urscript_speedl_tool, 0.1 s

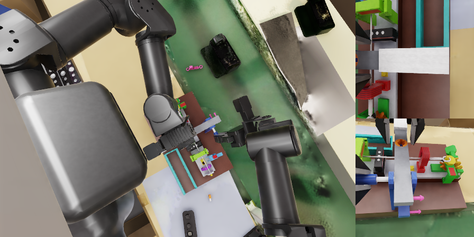R 159 802 72, -55 84 1, 77 50 40, 16. L 36 808 79, 19 98 10, -46 0 89, 43. Camera 973, 0 98 18, 100 0 0

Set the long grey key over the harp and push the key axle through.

speedl(in_tool([0.015, 0.000, 0.004, 0.00, 0.00, 0.00]), a=5) # right
rq_move(254) # right
speedl(in_tool([0.000, 0.000, 0.000, 0.00, 0.00, 0.00]), a=5) # left
rq_move(154) # left
